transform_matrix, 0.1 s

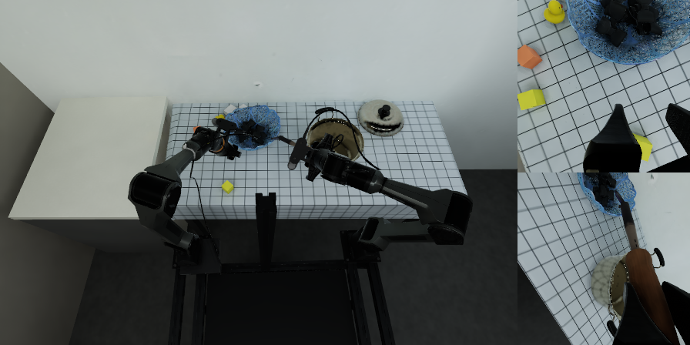R 240 -122 277, 67 9 -74, 70 -39 59, 30. L 342 164 144, 38 -17 -91, -43 -90 -1, 50. Camera -197 43 1008, 46 1 -89, -3 -100 -2
right matrix: 0.241 0.705 0.667 0.240 0.915 -0.394 0.086 -0.122 0.323 0.590 -0.740 0.277; gripper: 0.030
left matrix: 0.821 -0.430 0.376 0.342 -0.394 -0.903 -0.172 0.164 0.413 -0.007 -0.911 0.144; gripper: 0.050

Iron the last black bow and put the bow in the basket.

right matrix: 0.364 0.637 0.680 0.244 0.856 -0.516 0.024 -0.134 0.366 0.573 -0.733 0.272; gripper: 0.000
left matrix: 0.812 -0.437 0.387 0.315 -0.398 -0.899 -0.180 0.187 0.427 -0.008 -0.904 0.149; gripper: 0.051
